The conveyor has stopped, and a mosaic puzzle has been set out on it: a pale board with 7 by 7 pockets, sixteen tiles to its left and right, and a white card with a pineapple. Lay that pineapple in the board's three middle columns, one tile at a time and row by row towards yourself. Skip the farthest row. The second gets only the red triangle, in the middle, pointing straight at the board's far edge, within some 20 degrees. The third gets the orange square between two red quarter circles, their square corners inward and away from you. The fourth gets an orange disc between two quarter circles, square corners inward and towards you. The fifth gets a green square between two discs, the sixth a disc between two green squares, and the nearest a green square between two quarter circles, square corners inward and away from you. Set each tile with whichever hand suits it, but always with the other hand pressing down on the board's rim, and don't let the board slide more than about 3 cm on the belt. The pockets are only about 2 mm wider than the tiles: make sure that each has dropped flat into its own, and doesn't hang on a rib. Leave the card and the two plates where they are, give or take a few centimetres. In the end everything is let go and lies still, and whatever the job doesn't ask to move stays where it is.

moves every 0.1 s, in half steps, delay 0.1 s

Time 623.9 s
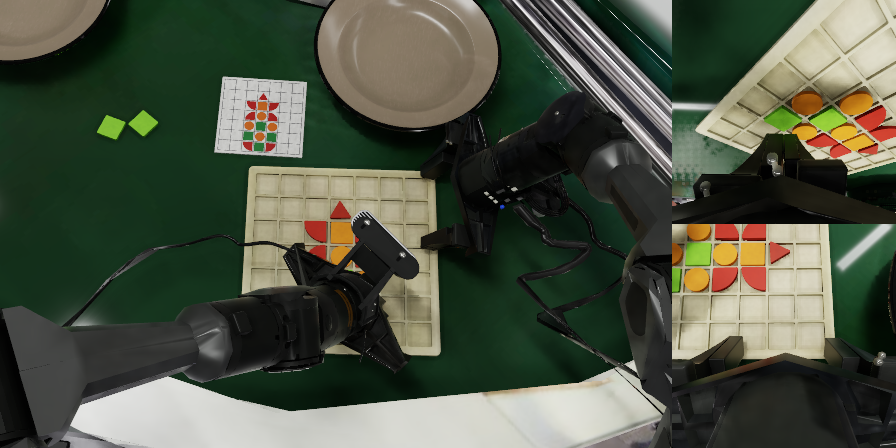C568 R540714339449586503503499600076 L523710309540585534433502574000

R502534484492498497500 L508476501503502494500
R502534484492498497500 L508476501503500494500
R502534484492498497500 L508476501503500494500
R502534484492500497500 L508476501503500494500
R504534483492500497500 L506476501503502494500
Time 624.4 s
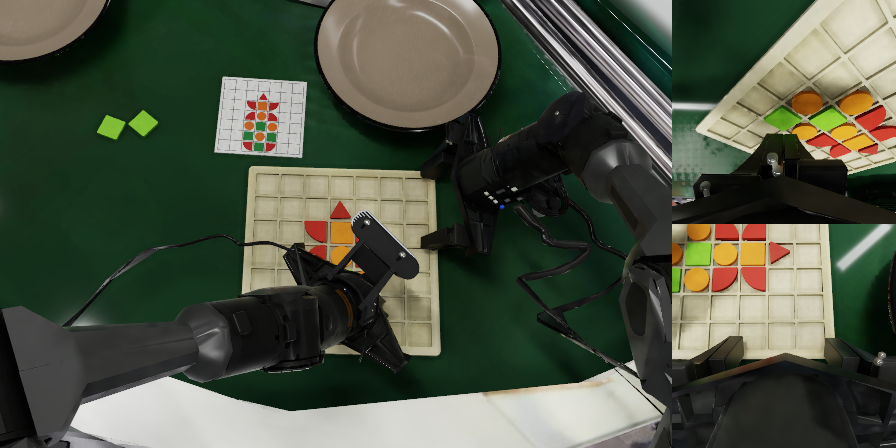C568 R540714339449586503503499600076 L523710309540585534433502574000

R504534483492498497500 L508476501503502494500
R502534484492498497500 L508476501503502496500
R502534484492498497500 L508476501503502494500
R502534484492498497500 L508476501503502494500
R502534484492498497500 L506476501503502494500
R502534484492498497500 L506476501503500494500
R502534484492500497500 L508476501503500494500
R502534486492498497500 L508478501501502494500
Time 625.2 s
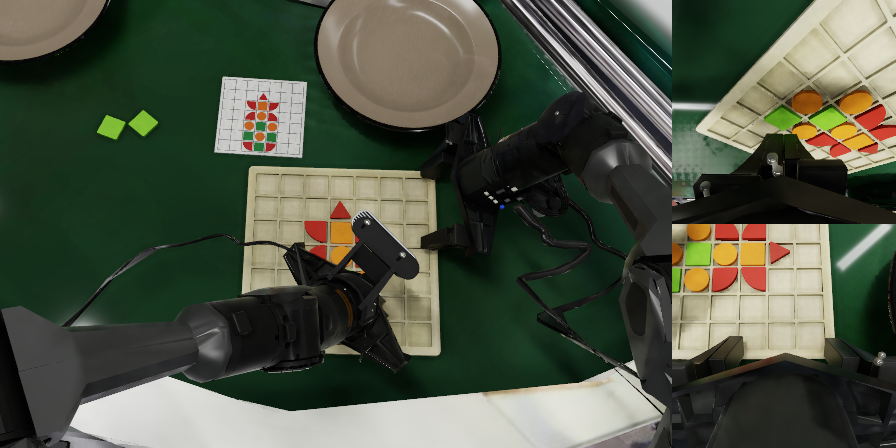C568 R540714339448586503503499600076 L523710310540585534433502574000

R503522490494500497500 L485474522504500501514
R501512494498500498500 L461468541507498509507
R500502498500500500500 L445466556508494513500
R500492498502500500500 L438466563506490515500
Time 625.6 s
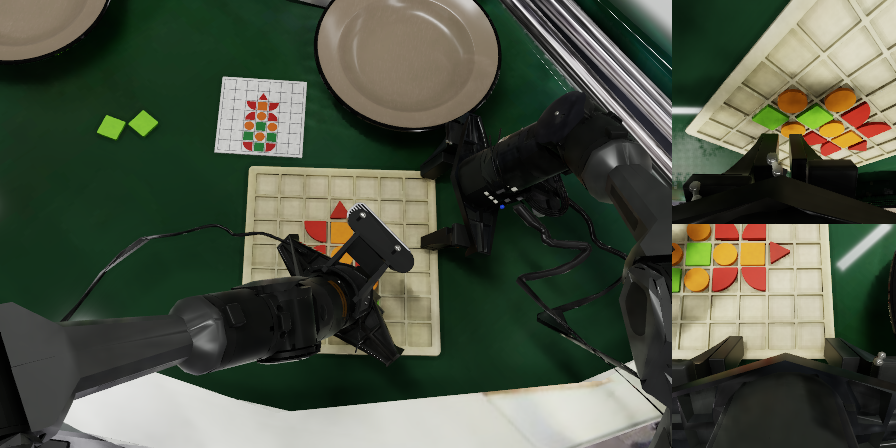C568 R540714339448586503503499600076 L519709313537586535433499574006

R500484498504500499500 L436466563504490516505
R500476498506500499500 L438464563502492516505
R500468498508500501500 L438466563500492516508
R500466500508500501500 L435468561500492516506
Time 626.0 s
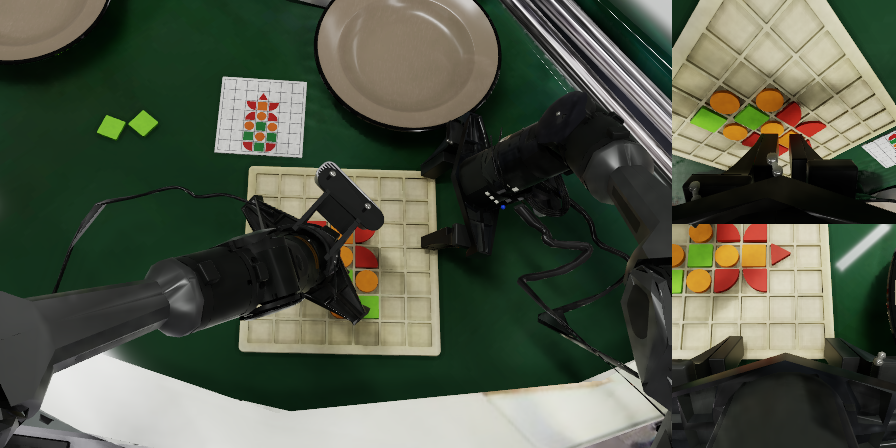C568 R540712339448586504503498600076 L508707322525589537430491571010

R500470500508500501500 L439468557498492514500
R500476500 L457472540499494508500
R502484498 L464474535499496506506
R502490498 L468478531499496504505
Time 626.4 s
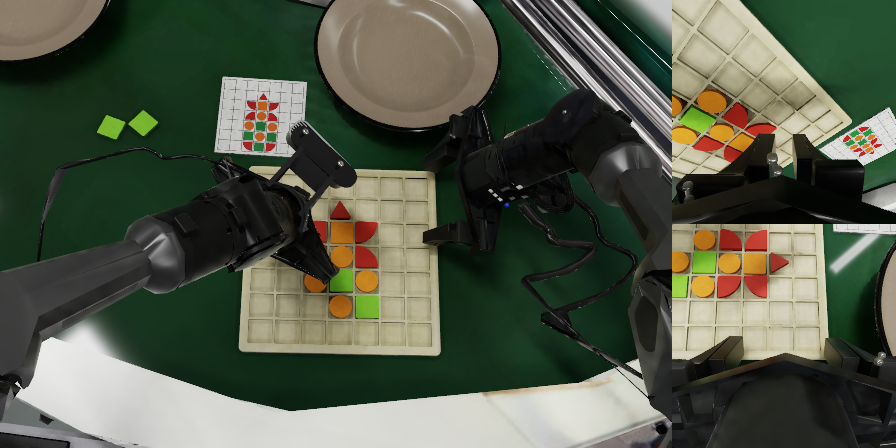C568 R540709339448585506503495600076 L499705330517592536429486569015

R502492498 L470480530499494504500
R500492500 L473482526499494504500
R500490500 L479484521499496504500
R500490500 L480486519
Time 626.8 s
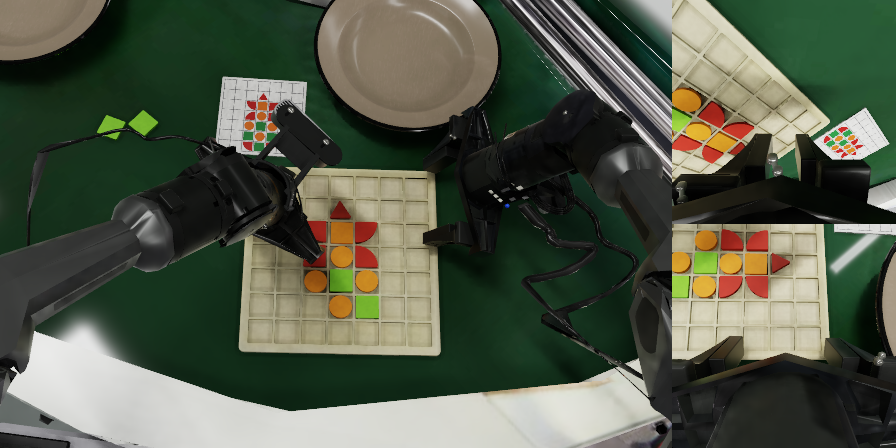C568 R540709339448585506503495600076 L495703335514593535428485568019

R500490500 L482488517499498504500
R500490500 L484488514
R500492500 L484488514498496502500
R500494502 L486488514
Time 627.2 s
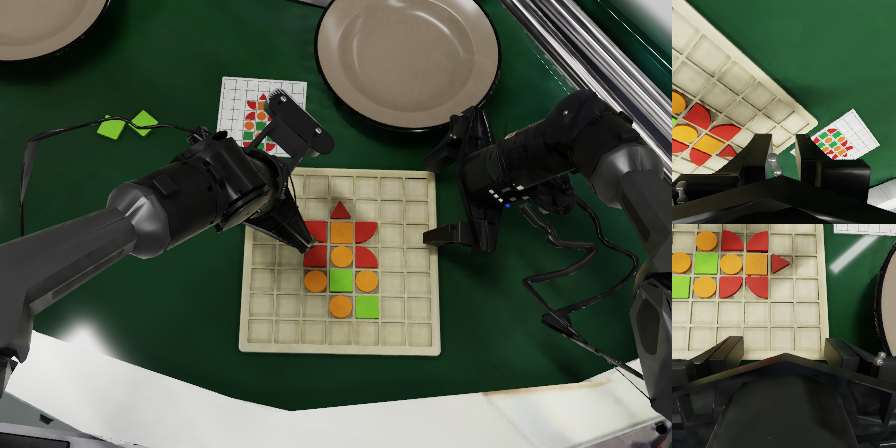C568 R540708338448585506503494600076 L492703337511593534428484568019

R502496502 L489488510
L493490505
L496490503
L498490502
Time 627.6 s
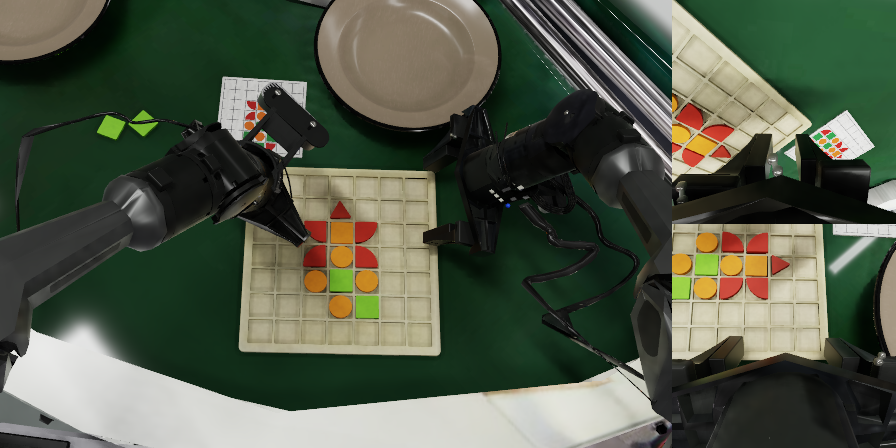C568 R540708339448585507503494600076 L491703338511594534428484567019

L498490502
L496490503
L496488503
L498488502
L498490502
L496490503
L496490503
L498488502
L498488502
R499496474 L475484522497496504506
R499492448502500500500 L453480543493492507506
R497490432504500501500 L437478555491492509500
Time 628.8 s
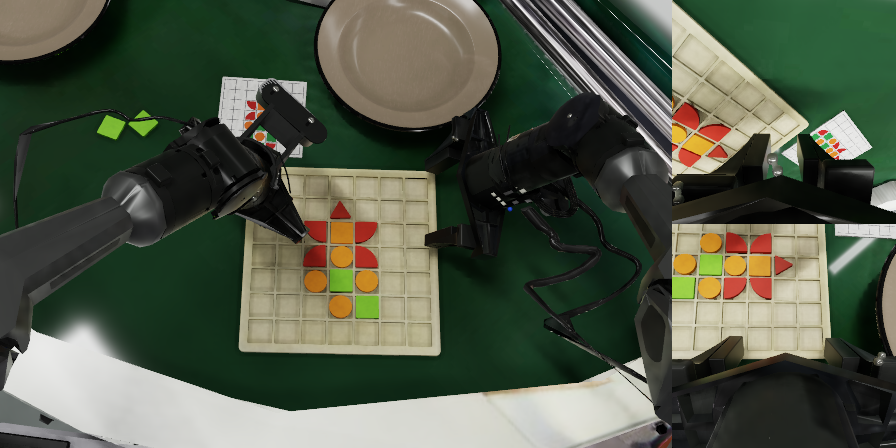C568 R540707336448585507503494600076 L489702340509594533427484567023

R496494456 L453482539493494507500
R496500454 L452484537491496505505
R495504446504500499500 L447484541489494506505
R495508430 L436482551487494506500
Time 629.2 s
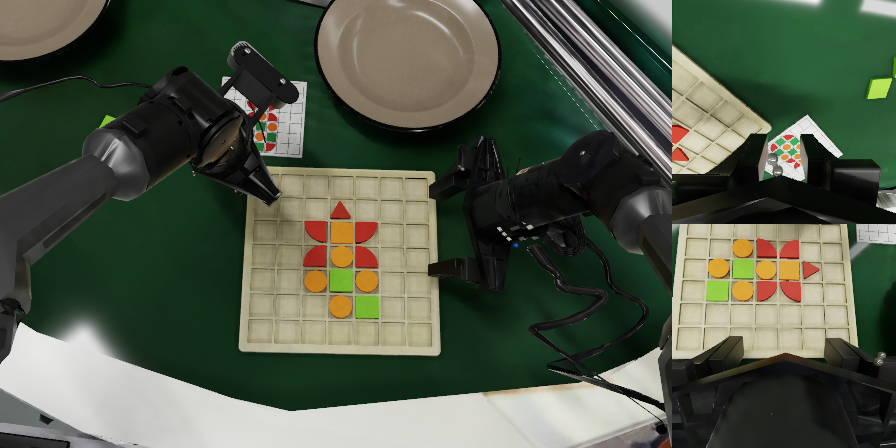C568 R540705327447584509504491600076 L481701348505596528426484565028

R494508452 L452484535490496503500
R494514452502496498500 L452486535490496501505
R495518444 L449488539488498502505
R495522434 L443488544488498500500
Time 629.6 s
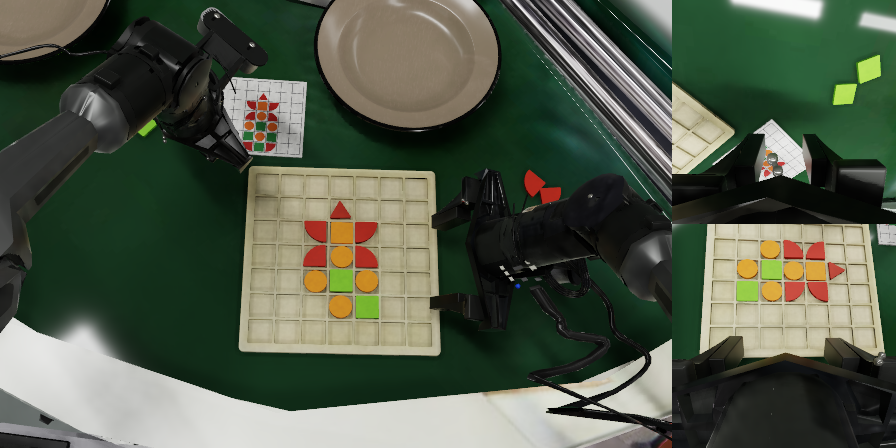C568 R540705318447584512505489599076 L473701356502597522425487565032

R495520448497496496500 L454488530490498499500
R494520473 L461488523492498499506
R497522490496498497500 L466486521492500499506
R497524494494498497500 L470486520494500497500
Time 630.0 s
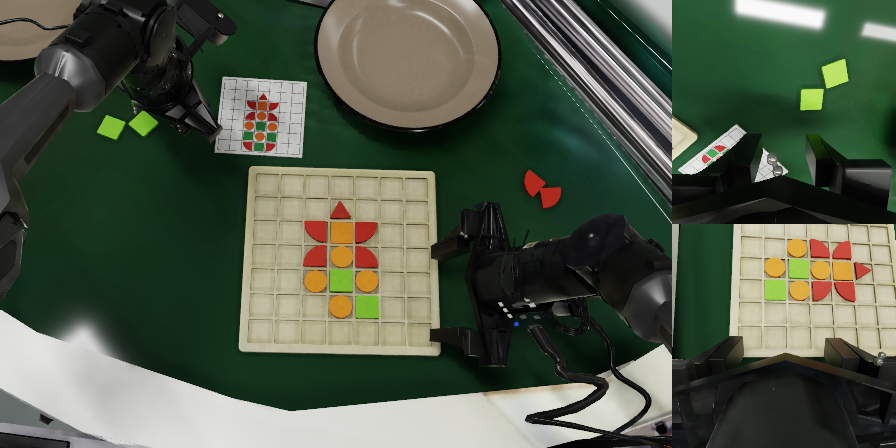C568 R540706310448585512503488599076 L465702362501599517425490565038

R497524494492498499500 L474486516494500497500
R497526494492498499500 L477484511494498497500
R497526494492496497500 L483482506
R497524494492498497500 L486482504
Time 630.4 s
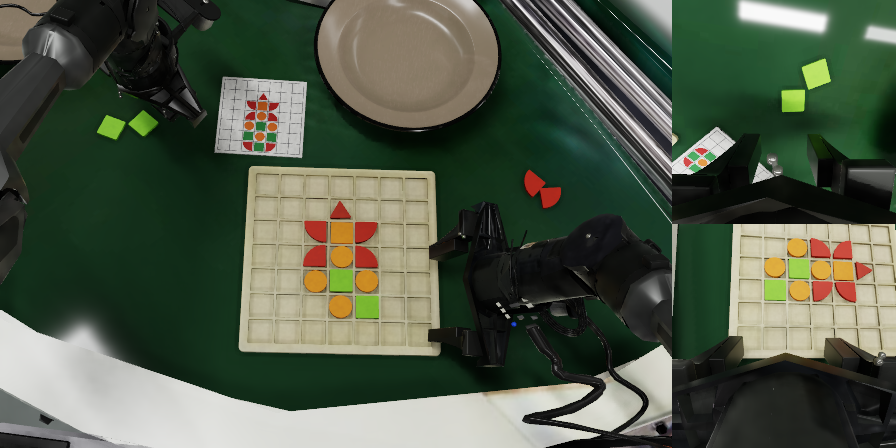C568 R539707310448585512504488599076 L461703366502599514425492566039

R497524494492498497500 L486482504
R497524494492498497500 L486482504496500497500
R499524494492498497500 L486480504
R499522496492498497500 L492478499
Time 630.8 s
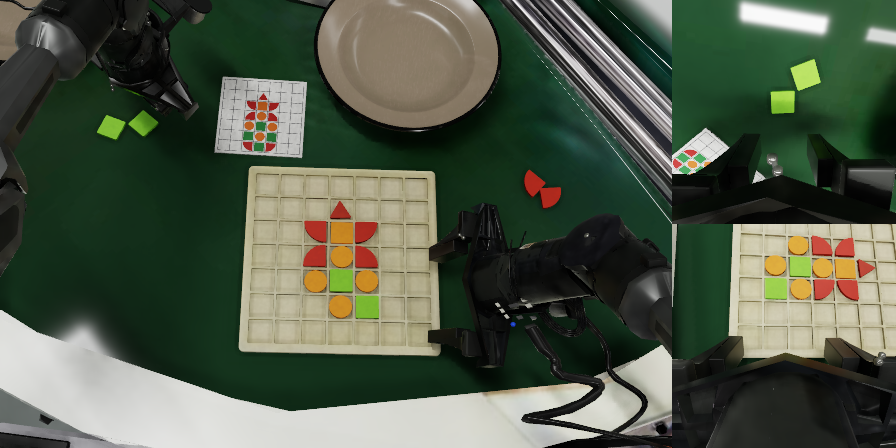C568 R540707310448585511504489599076 L459703368502599512425493566039

R497520496492498499500 L497478494
R497520496494498499500 L501478492
R497518496494496499500 L501478492
R497518496494496499500 L501478492
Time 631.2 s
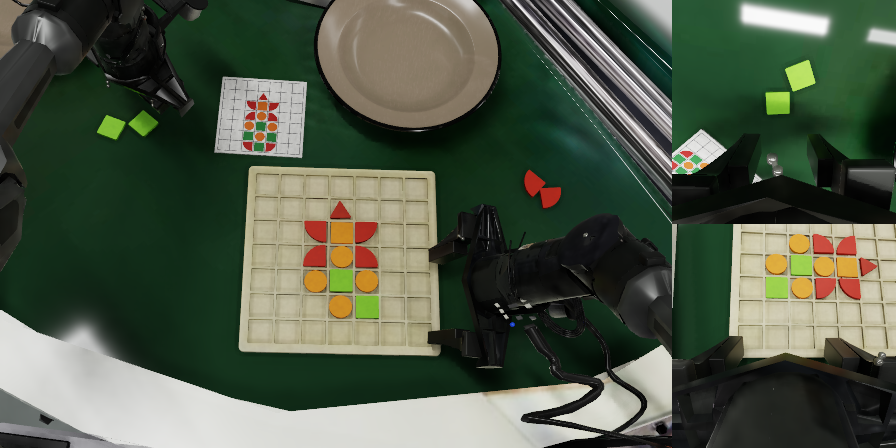C568 R540708310448585511504490599076 L458703369502599512425494566039

R497518496494498497500 L501478492
R497516496494498497500 L501480494
R497516496494498499500 L500480498
R497516496494498499500 L500484500
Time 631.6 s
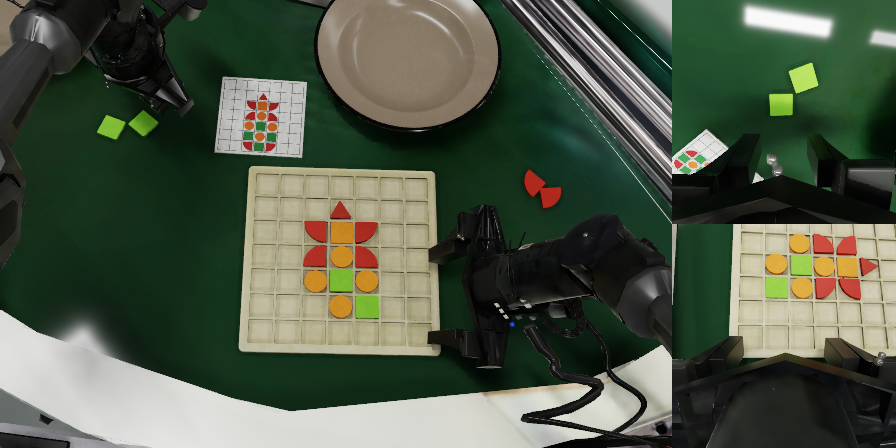C568 R540708310448585511504490599076 L458703368503599510425495566039

R497516496494498497500 L500488500
R497516496494498497500 L500490500
R497516496494498499500 L500490500
R497516496494496499500 L500492500
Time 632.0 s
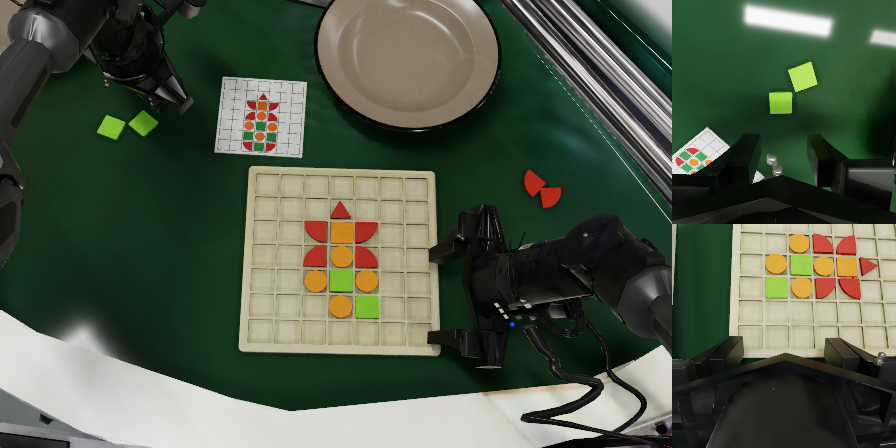C568 R540708310448585511504490599076 L458702368503599511425495566039

R497516496494496499500 L500494498
R497516496494496499500 L500494498
R497516496494496499500 L500494500
R497516496494496497500 L500496498
R497516496494496497500 L500496498
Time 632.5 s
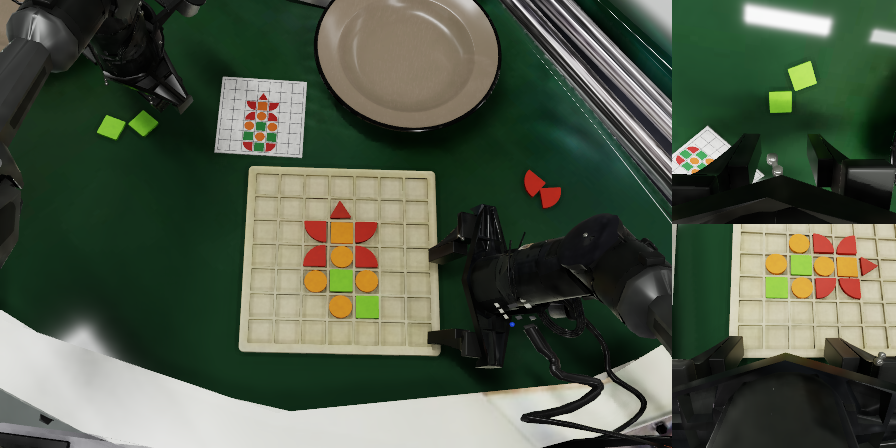C568 R540708310448585510504490599076 L458701368503599511425495566039

R497512496
R497510496
R497510496
R498508498
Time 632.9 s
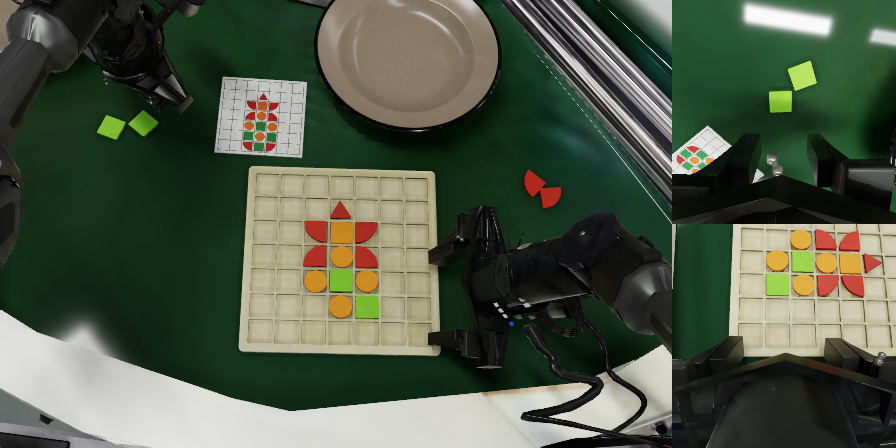C568 R540709310449585509503491600076 L458701368503599511425495566039

R498506498
R498506498
R500506498
R500506498
R498506498
R498506498
R500506498
R500504498
R498506498
R498506498
R498514498496500499500 L500518500496500501500
R498522498492500499500 L500538500492500503500
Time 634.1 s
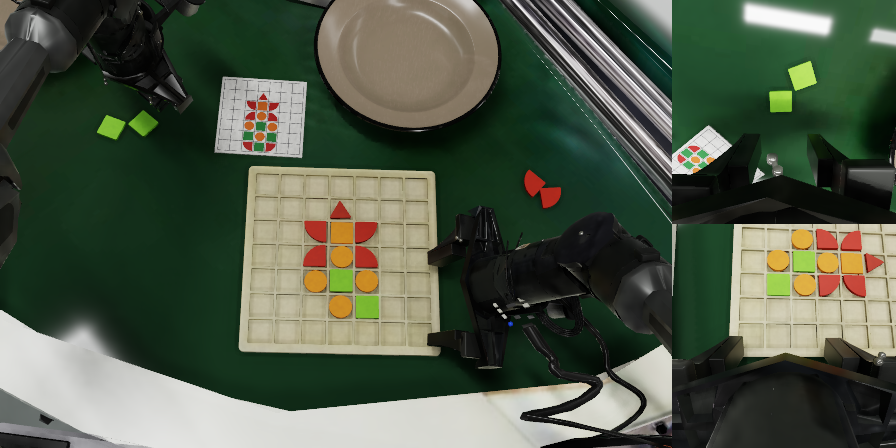C568 R540710310449585509503492600076 L458701368503599511425495566039

R498526500490500499500 L500552500488500504500
R498528502490500499500 L500564500486500504500
R497524496492498499500 L500564502486500504500
R499518492494498499500 L501556504488500504500
